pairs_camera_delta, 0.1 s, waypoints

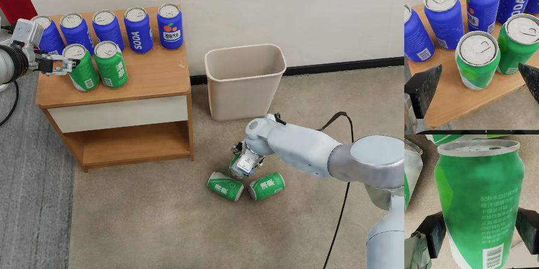R 144 85 1230, -6 26 96, -83 -55 10, 65. L -315 -173 810, 23 -27 94, 95 25 -16, 81. Camera 1193, 0 -51 -86

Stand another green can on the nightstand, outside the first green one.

R: position x=-20 y=-20 z=-34 rotation rx=+0.9 ry=-0.7 rz=-0.5 grip=-41 | L: position x=+10 y=+22 z=-2 rotation rx=-0.2 ry=-0.3 rz=-0.1 grip=+15
